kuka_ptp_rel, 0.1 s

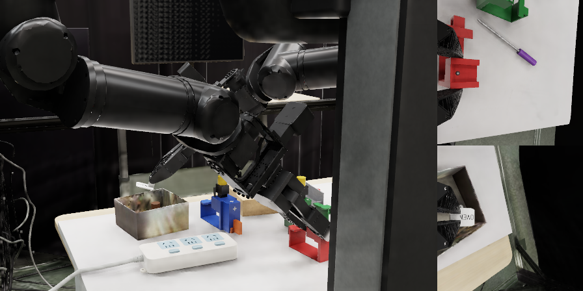R joints -22 -17 48 -83 -2 27 35, 422 87 99, 22 71 -66, 96 -29 1, 8. L joints -8 31 -74 -106 6 32 -8, 143 -120 49, 10 -71 -69, -99 -14 0, 38. Camera -599 405 400, 89 -40 -21, -41 -91 0

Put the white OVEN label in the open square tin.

R: PTP_REL {A1 -0.17, A2 0.71, A3 0.26, A4 2.81, A5 0.19, A6 -2.07, A7 -0.22}
R: GRIP(0.0)
L: GRIP(0.0)
